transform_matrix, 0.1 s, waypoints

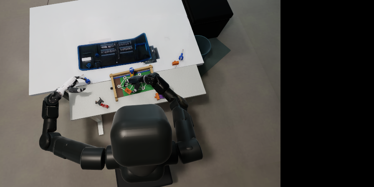R 422 53 49, -56 53 -64, 68 74 2, 63, tips -34 77 169, -36 156 179, -33 94 115, -52 95 113, -70 99 108. L 441 331 152, -1 -87 -50, 99 -7 10, 51, tips 3 83 166, 5 153 179, 14 99 112, 32 102 111, 50 107 111. Camera 25 -5 1151, 31 -2 -95, -8 -100 -1
right matrix: -0.480 0.677 -0.558 0.422 0.424 0.736 0.528 0.053 0.768 0.016 -0.640 0.049; gripper: 0.063; thumb: -0.034 0.077 0.169; index: -0.036 0.156 0.179; middle: -0.033 0.094 0.115; ring: -0.052 0.095 0.113; little: -0.070 0.099 0.108
left matrix: 0.118 0.993 -0.007 0.441 0.494 -0.065 -0.867 0.331 -0.861 0.099 -0.498 0.152; gripper: 0.051; thumb: 0.003 0.083 0.166; index: 0.005 0.153 0.179; middle: 0.014 0.099 0.112; ring: 0.032 0.102 0.111; little: 0.050 0.107 0.111

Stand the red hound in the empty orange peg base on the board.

right matrix: -0.488 0.675 -0.553 0.426 0.418 0.737 0.531 0.045 0.766 0.028 -0.642 0.063; gripper: 0.069; thumb: -0.034 0.078 0.169
left matrix: 0.150 0.988 0.019 0.436 0.559 -0.069 -0.826 0.324 -0.815 0.135 -0.563 0.161; gripper: 0.057; thumb: 0.003 0.084 0.165
